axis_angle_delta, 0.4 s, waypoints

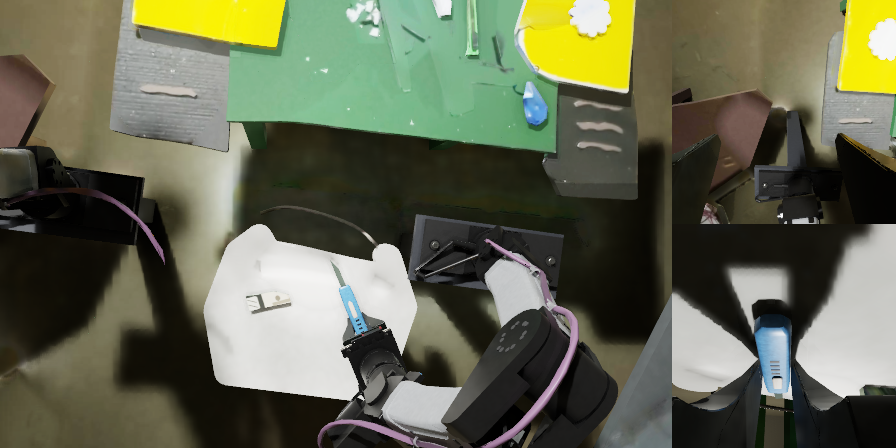R -142 -144 434, 17 8 -98, -49 87 -1, 21. L 276 361 833, 50 3 -86, 4 -100 -1, 87. Camera -1 2 1374, 2 -9 -100, 13 -99 9

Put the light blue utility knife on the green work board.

right position: -0.1 0.1 2.1; rotation: -0.26 0.94 -0.23 0.4; gripper: 0.0
left position: 0.0 0.0 0.0
